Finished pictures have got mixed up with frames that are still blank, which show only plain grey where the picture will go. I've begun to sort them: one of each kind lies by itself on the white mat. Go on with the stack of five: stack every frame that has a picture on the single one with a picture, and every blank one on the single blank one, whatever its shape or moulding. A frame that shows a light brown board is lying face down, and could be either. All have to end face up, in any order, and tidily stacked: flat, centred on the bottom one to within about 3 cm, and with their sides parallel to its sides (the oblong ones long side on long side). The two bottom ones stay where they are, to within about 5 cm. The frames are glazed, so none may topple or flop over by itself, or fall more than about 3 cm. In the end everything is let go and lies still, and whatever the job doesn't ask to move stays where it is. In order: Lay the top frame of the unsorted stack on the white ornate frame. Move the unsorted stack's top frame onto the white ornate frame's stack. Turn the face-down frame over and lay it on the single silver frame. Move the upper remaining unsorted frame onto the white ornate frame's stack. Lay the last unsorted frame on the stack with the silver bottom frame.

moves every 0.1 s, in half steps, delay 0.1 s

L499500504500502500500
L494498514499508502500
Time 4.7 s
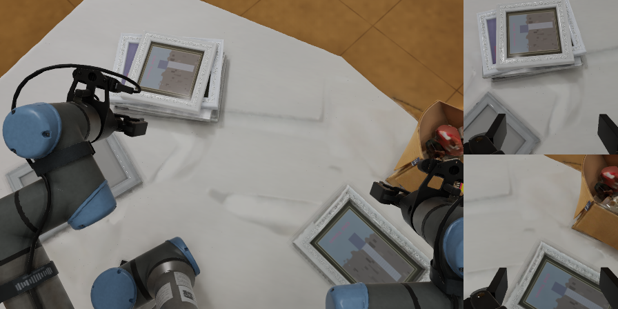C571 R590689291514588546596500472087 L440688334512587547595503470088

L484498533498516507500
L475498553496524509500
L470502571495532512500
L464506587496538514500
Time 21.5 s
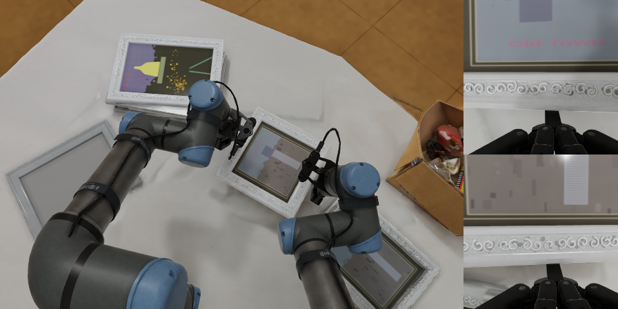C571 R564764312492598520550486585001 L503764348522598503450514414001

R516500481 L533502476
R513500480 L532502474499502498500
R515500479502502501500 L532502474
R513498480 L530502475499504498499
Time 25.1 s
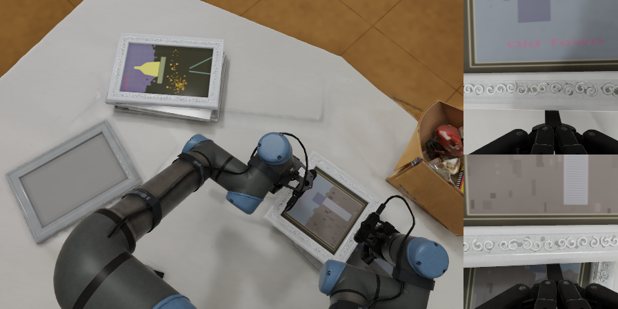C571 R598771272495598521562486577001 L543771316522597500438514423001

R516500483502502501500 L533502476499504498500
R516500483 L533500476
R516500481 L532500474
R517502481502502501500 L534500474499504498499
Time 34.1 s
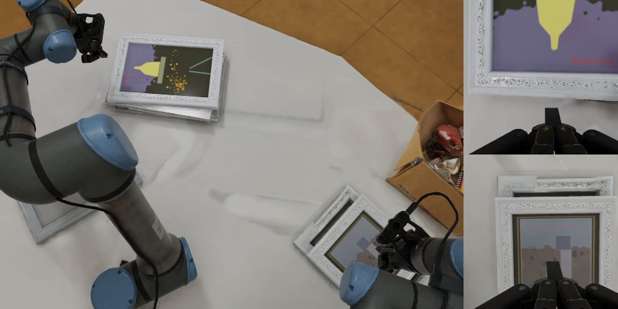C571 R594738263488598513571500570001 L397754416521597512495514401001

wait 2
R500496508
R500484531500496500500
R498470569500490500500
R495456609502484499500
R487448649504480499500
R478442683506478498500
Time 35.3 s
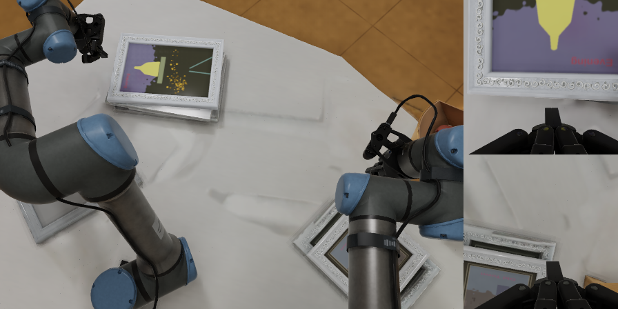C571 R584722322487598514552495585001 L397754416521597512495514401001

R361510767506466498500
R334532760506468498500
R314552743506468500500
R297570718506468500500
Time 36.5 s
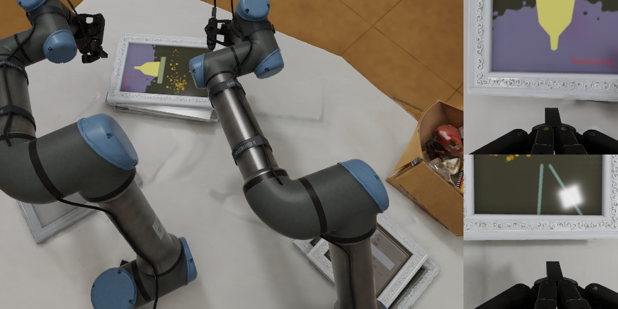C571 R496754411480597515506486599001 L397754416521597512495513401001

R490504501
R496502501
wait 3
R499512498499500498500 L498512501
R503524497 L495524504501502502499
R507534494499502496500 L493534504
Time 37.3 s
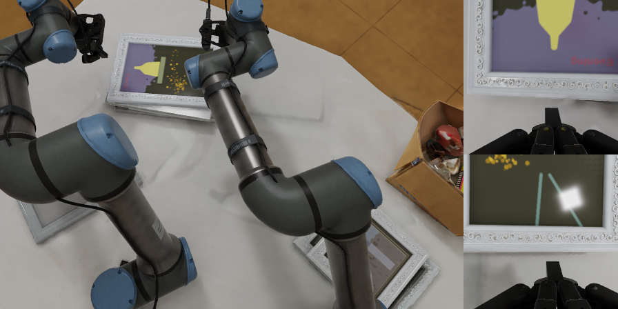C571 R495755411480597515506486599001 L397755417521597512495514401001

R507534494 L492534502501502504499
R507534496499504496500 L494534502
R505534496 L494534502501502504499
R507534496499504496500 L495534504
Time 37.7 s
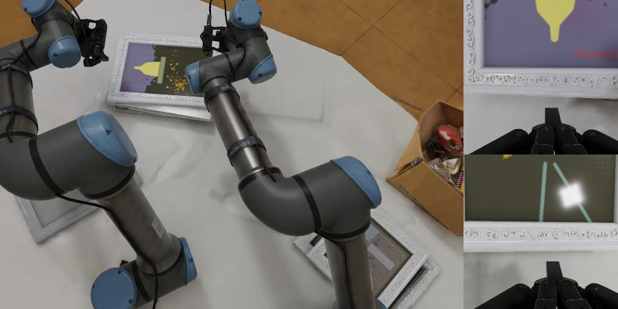C571 R496761410482597515507486599001 L396761417519597513493514401001

R505528495 L496528501
R501522498 L498522501
R499520498 L499518498
R498520501 L502518499
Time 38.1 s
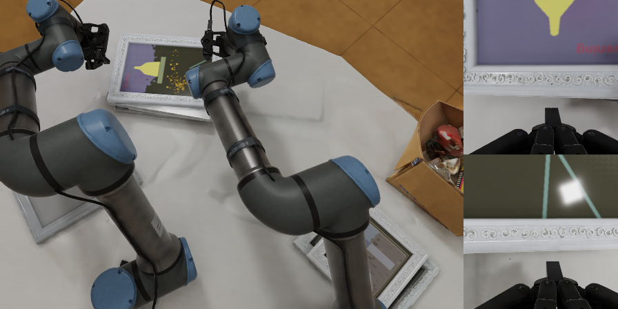C571 R497765410483598515508487599001 L395766418519597513493514401001

R499520498 L502518499
R498520499 L502518499
R498518499 L502518499
R498520501 L504520499
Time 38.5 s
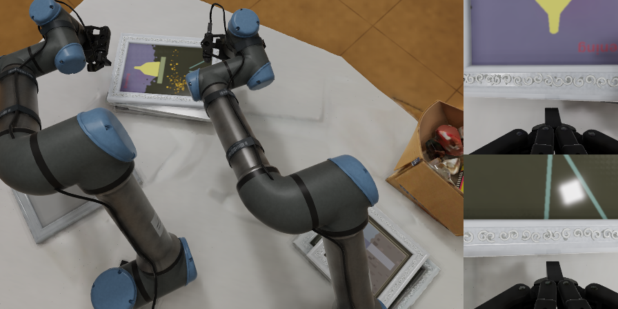C571 R496768410483598515508487599001 L396769418519597513493514401001

R500518500 L504518499
R499518498 L503516497
R494510500 L506510498
R489506499 L512506499
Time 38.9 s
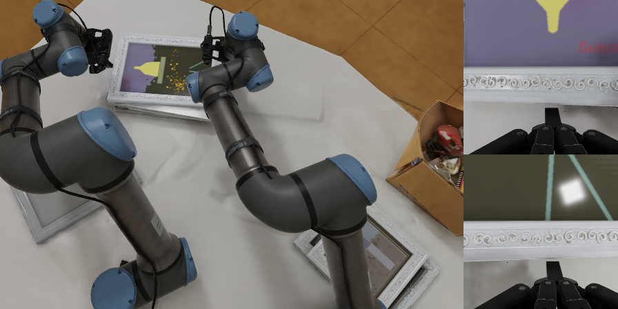C571 R496771410483598515508487599001 L396771418519597513493514401001

R490502501 L510502499
R493500498 L508502498
R491500498 L506500498
R489500499501498502500 L510500499499502498500
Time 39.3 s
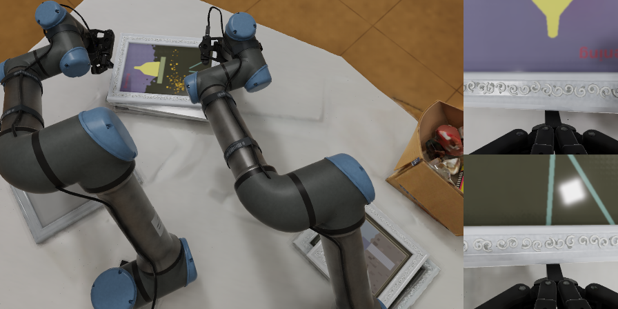C571 R495771410484598515508487599001 L397772418519597513493514401001

R487498497 L512500499
R487490497 L512490499
R487482497 L510484499
R487474497 L510476499
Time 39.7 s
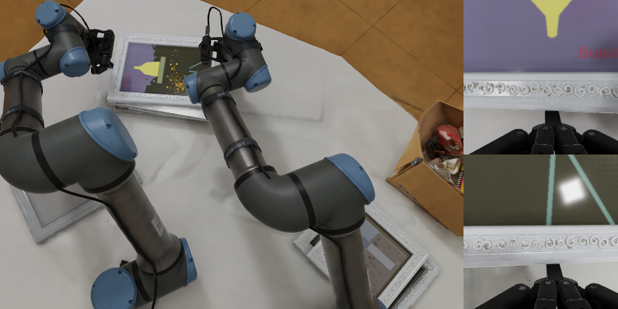C571 R495771410484598515508487599001 L397772417519598512492514401001

R487466499 L511472501
R487474499 L511480501
R487482499 L511488501
R487490499 L511494501
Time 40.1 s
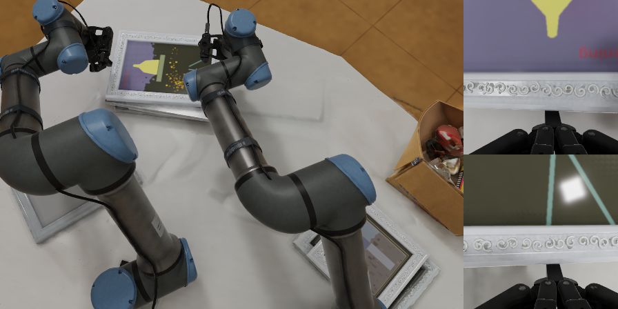C571 R495768410484598514508487599001 L397769417519598512492514401001

R487490499 L511496501
R487490499 L511496501
R487490499 L511496501
R487490499 L511496501
R487490499 L511496501
R512468468501502502500 L536472482499504498500
R539444437501506502500 L563448464499508498500
R542444434502506501500 L566448461499510498499
R522462461 L545470475502506499499
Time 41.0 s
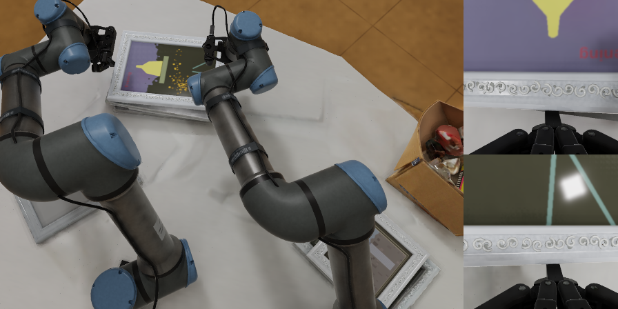C571 R500763403484598514510487599001 L403763414519598511490513401001

R508480477503502503500 L531484485502504499499
R511480478 L531484485
R510480476501502502500 L531482485499504498500
R510478476501502502500 L531484483
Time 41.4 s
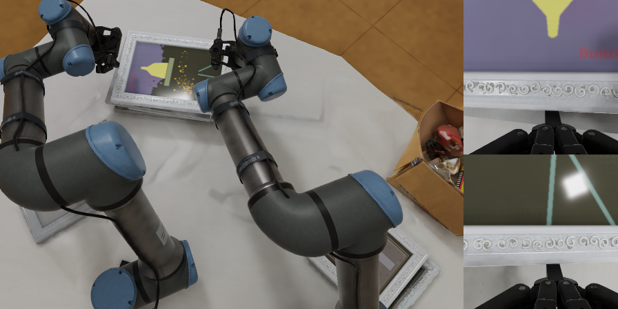C571 R504760398484598516512486598001 L407760411519598512488514402001

R510480476 L531484485499504498500
R510480476 L531484485
R510486476501502502500 L531488483501506498499
R512490476 L533494483
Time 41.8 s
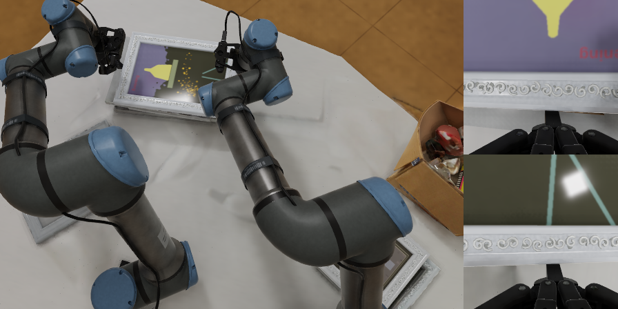C571 R508757393485598516514486598001 L411757408519598511486514402001

R512494476501504502500 L533498483
R514494475 L533498485499504498499
R513494473 L533498483
R514494475502502501500 L534498482
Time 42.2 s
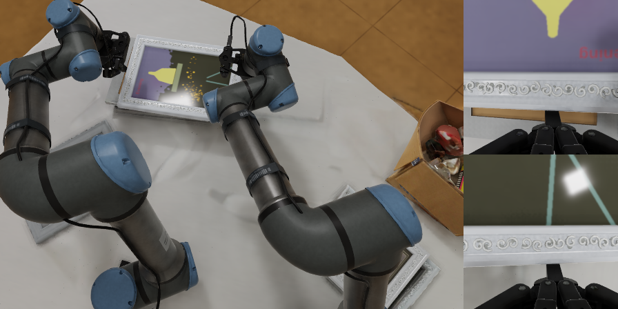C571 R511757389485598516516487598001 L415758405520597510484514402001

R514494475 L532498481500504500500
R511494478 L531498485
R510494476501502502500 L531498485
R512496476 L531500483501504498500
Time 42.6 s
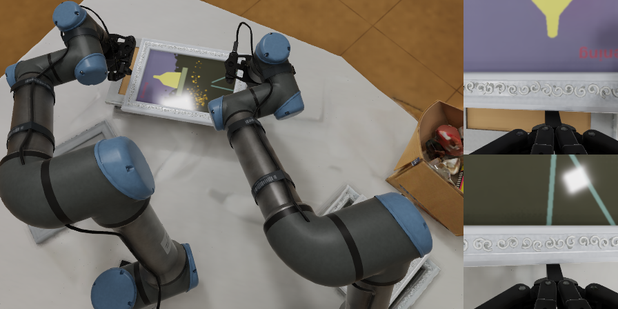C571 R515757385486598516517486598001 L419758402519598510483513402001

R514496475501504502500 L532498481
R514496475 L533500483
R514496475 L533498483499504498500
R514496475501502502500 L534500482
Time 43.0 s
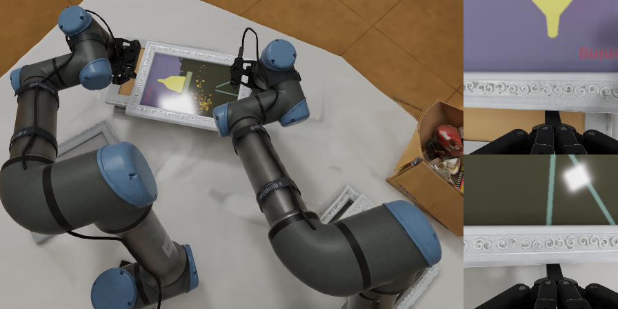C571 R519758379486598516519487597001 L423758399520598510481514403001

R514496475 L533498483499506498500
R513496478 L531500483
R513496478503502503500 L531500483
R513496478 L531500483502504499500
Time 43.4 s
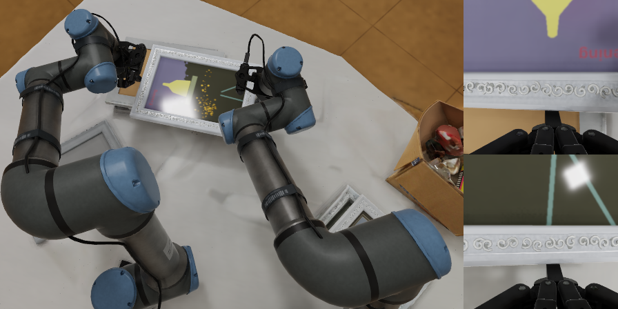C571 R522758376486598516520487597001 L427759397520598509479513403001

R514496475502504501500 L533498483
R514496475 L532498481
R514496475 L532500481499504498500
R514496475501502502500 L532500481
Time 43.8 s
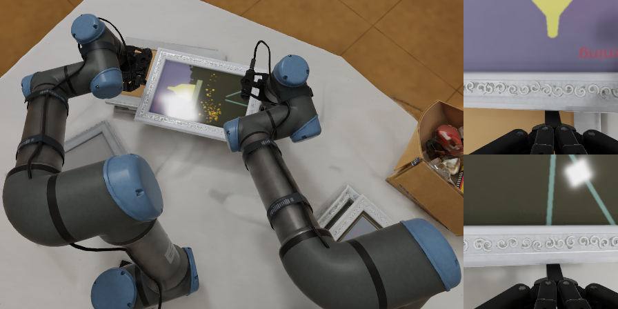C571 R526759371487598517523486596001 L431759393520598509477514404001

R514496475 L532500481
R513496478 L530500481499504498500
R511496478501502504500 L529500484
R513496478 L531500483
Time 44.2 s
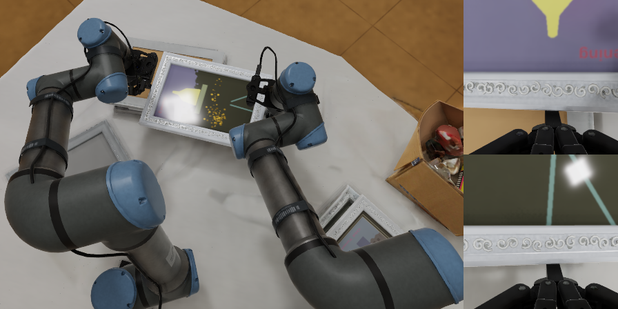C571 R529759367487598517524487596001 L435759391520598508476513404001

R514496475501504502500 L532500481501504498500
R514496475 L532500481
R514496475502502501500 L532498481
R516496475 L533498483499504498499
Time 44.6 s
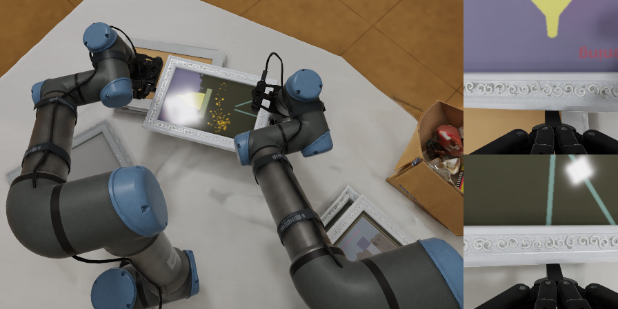C571 R533759362487598517526487596001 L439760388521598508474514404001

R516496475502502501500 L533500483
R514498475 L531500483
R514498477501504502500 L530500481502504499499
R514498477 L532498481
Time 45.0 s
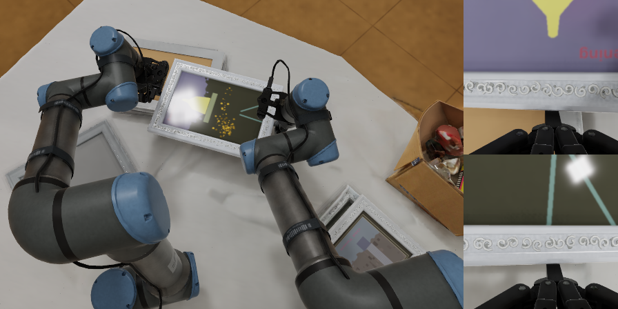C571 R536760357487598518527486595001 L443760385521598508473513405001

R514496477501504502500 L532500481499504498500
R514496475 L532500481499504498499
R514496475 L531502479
R516498475502502501500 L531500479
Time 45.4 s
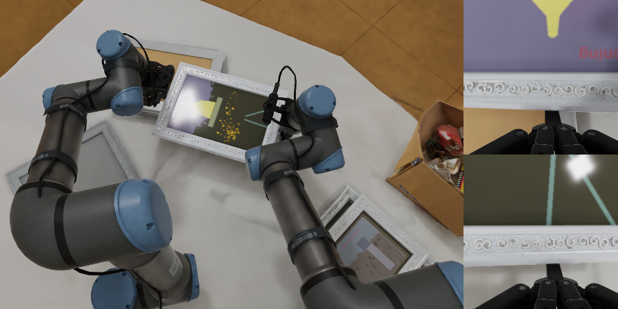C571 R540760353487598517529487595001 L447761382521598508471513405001

R514498477 L532500481499504498500
R514496477502504501500 L531500483
R514496477 L530500481
R514496477 L531500479499504498499
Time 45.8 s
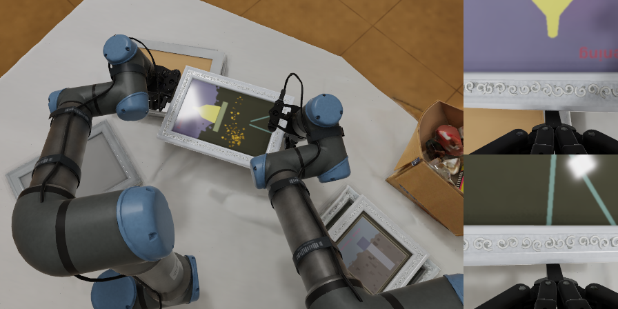C571 R544760348488598518531486594001 L451761379521598507469513406001

R516498477501502502500 L531500479
R516498477 L532500481501506498500
R514498475501504502500 L532500481
R514498475 L532500481
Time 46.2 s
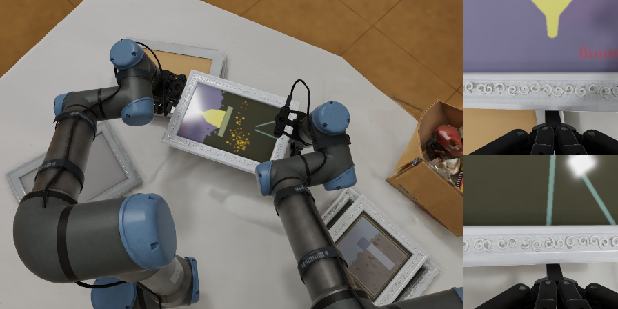C571 R547761344488598518532487594001 L455761376521597507467514407001

R516498475 L532500481500504500499
R515498479502502501500 L530500481
R514498477 L530500481
R514498477 L530502479499502498499
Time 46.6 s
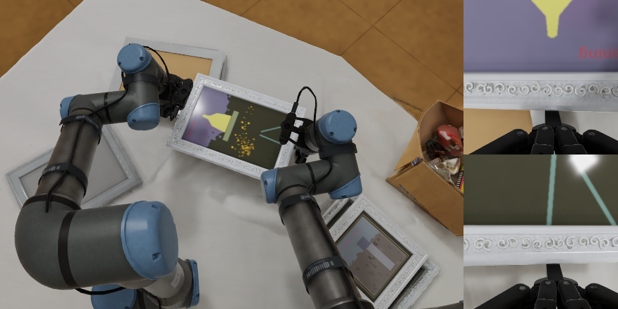C571 R551762339489598519534486593001 L460762373521598507465514407001

R516496477501502502500 L531502479499504498499
R514496477 L530500479
R514498475501504502500 L532500481499504498499
R515500473 L531500479
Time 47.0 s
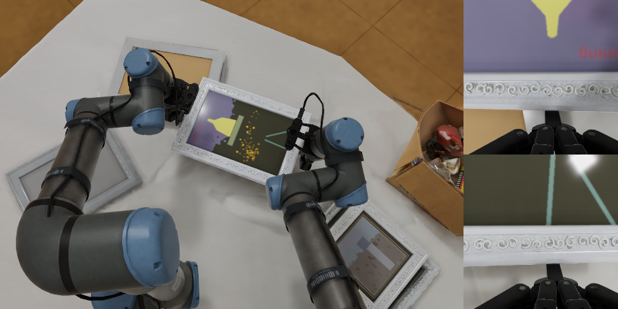C571 R555762335489598518536487592001 L464762370521598506464513408001

R516498475502504501500 L532500481499504498500
R515496479 L530500479
R515498479 L530500481501504498500
R515498479501502502500 L530500479
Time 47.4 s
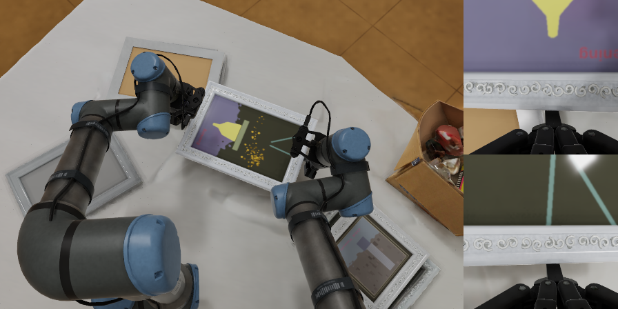C571 R559762330489598519538486592001 L468763367521598505463513408001

R516498475 L532500481501504498500
R514498475501504502500 L532500481499504498499
R516500475 L531500479
R516500475 L531500479499504498500
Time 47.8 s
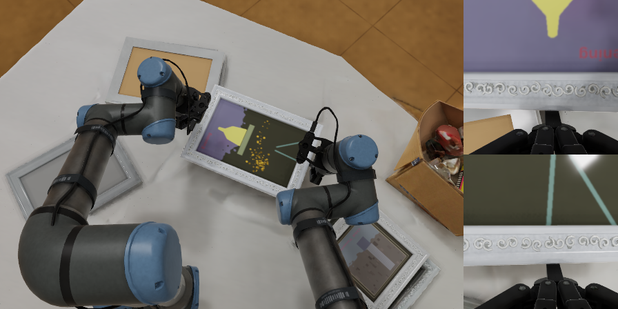C571 R562762325489598519539487591001 L472763364522597505461514409001

R516498477502502501500 L531500477
R513498478 L528500482500504500499
R513498480 L528500482499504498499
R515498479502502501500 L530502481
